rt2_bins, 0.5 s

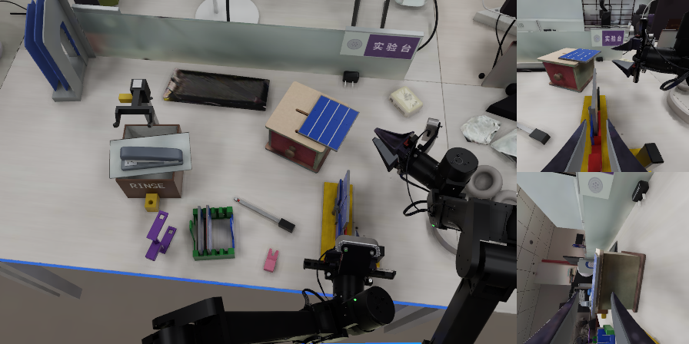R 500 -269 117, 73 68 -9, 0 -12 -99, 39. L 272 -181 111, 96 -15 -22, -15 -99 1, 25. Camera 1 0 953, 44 0 -90, -1 -100 -1

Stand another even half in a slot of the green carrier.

0 152 150 123 146 133 130 138 127 128 128 128 128 128 186
